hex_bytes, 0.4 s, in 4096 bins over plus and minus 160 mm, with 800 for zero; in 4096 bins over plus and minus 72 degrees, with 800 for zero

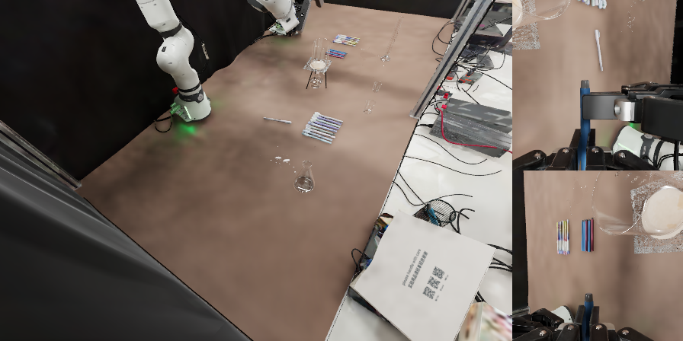R 166 534 1255, 41 66 63, -36 75 -56, 8. L 142 538 1284, -40 66 -63, -36 -75 -55, 9. Camera 840, -7 81 59, 100 8 0

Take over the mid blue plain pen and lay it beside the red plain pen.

7ED8008058007FA801A397F68077F1800800800FFF
